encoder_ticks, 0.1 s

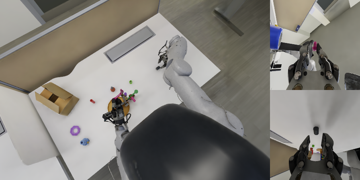R joints 1 -81 -150 -49 -169 28 69, 468 -460 55, 11 26 -96, -99 3 -11, 40. L joints 101 -90 -62 -103 -30 -23 -12, 398 8 256, 87 -38 32, 0 64 77, 8. Camera 189 17 1007, 24 -18 -95, -61 -79 0
2058,1130,338,1488,121,2361,2839,40,3202,1027,1346,880,1712,1783,1908,8

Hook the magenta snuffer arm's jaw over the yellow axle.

2048,1135,337,1501,120,2357,2839,41,3202,1027,1346,880,1712,1783,1908,0
